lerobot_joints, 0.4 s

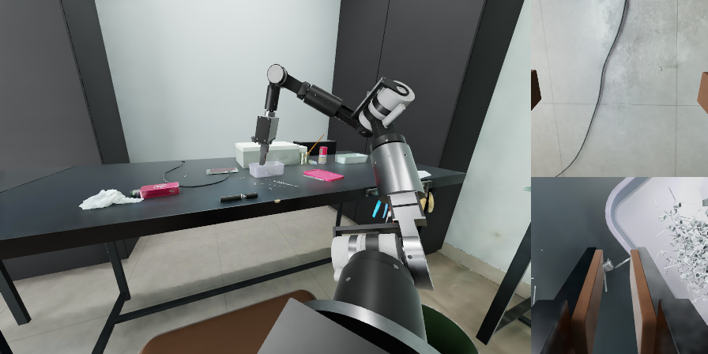R joints 67 50 -40 -65 127 109 -3, 481 -587 68, 18 1 -98, 33 -94 5, 12. L joints -44 39 4 -116 -113 100 -24, 492 470 -85, 28 4 -96, -64 -74 -21, 74. Torso joints 135. Base. Head -56 17. Camera 96 -35 208, 53 -79 -29, -83 -56 0
{"right_j1.pos": 66.8, "right_j2.pos": 50.5, "right_j3.pos": -39.7, "right_j4.pos": -65.1, "right_j5.pos": 126.9, "right_j6.pos": 108.7, "right_j7.pos": -2.9, "right_grip.pos": 16, "left_j1.pos": -44.3, "left_j2.pos": 39.5, "left_j3.pos": 3.6, "left_j4.pos": -115.8, "left_j5.pos": -113.2, "left_j6.pos": 100.3, "left_j7.pos": -24.0, "left_grip.pos": 100, "t1.pos": 135.0, "forward.pos": 0.0, "left.pos": 0.0, "turn_left.pos": 0.0, "pan.pos": -56.1, "tilt.pos": 17.2}

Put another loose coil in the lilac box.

{"right_j1.pos": 65.2, "right_j2.pos": 50.0, "right_j3.pos": -42.8, "right_j4.pos": -59.5, "right_j5.pos": 123.1, "right_j6.pos": 105.3, "right_j7.pos": -9.9, "right_grip.pos": 0, "left_j1.pos": -44.3, "left_j2.pos": 39.5, "left_j3.pos": 3.6, "left_j4.pos": -115.8, "left_j5.pos": -113.2, "left_j6.pos": 100.3, "left_j7.pos": -24.0, "left_grip.pos": 100, "t1.pos": 135.0, "forward.pos": 0.0, "left.pos": 0.0, "turn_left.pos": 0.0, "pan.pos": -56.0, "tilt.pos": 17.2}
